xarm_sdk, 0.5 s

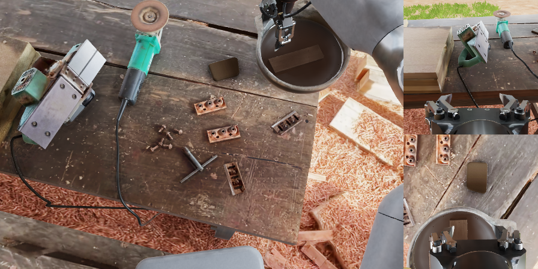R 668 -246 149, 9 0 -100, 97 23 9, 72. L 299 451 154, 75 -29 -59, -37 -93 -2, 88. Camera 130 -6 885, 37 -4 -93, -12 -99 0
right.set_servo_cartesian([668.5, -246.1, 148.5, 175.1, 1.2, 103.2])
right.set_gripper_position(693)
left.set_servo_cartesian([299.4, 450.7, 154.1, -177.9, -53.5, -23.7])
left.set_gripper_position(850)

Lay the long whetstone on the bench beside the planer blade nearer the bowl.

right.set_servo_cartesian([661.0, -337.7, 98.6, 177.8, 0.6, 102.5])
right.set_gripper_position(637)
